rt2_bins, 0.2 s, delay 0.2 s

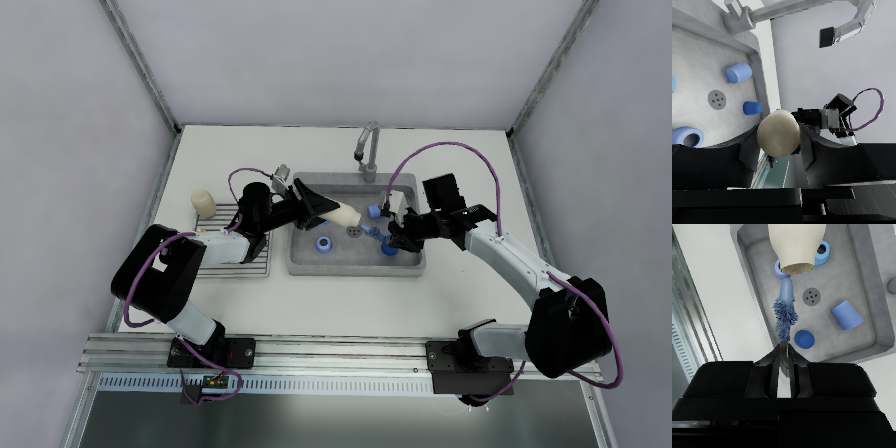R 247 -123 133, 21 70 -69, 95 -30 -2, 11. L 312 29 177, 52 -84 -15, -10 -23 97, 52. Camera -169 15 931, 50 0 -86, 1 -100 1

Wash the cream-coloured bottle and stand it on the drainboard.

0 128 128 128 128 128 128 255 128 128 128 128 128 128 226
